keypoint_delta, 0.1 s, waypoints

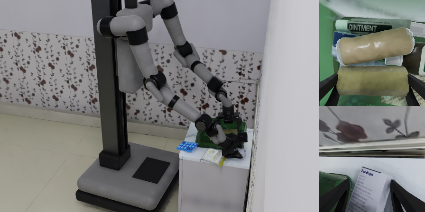R 376 1061 1527, 75 63 22, -10 43 -90, 54. L 344 1033 1656, 9 96 -26, -98 13 14, 78. Base. Camera 1091, 0 47 88, 100 0 0

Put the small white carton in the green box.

R500500499499504493500497506 L499504498488501502512498499 B500500500
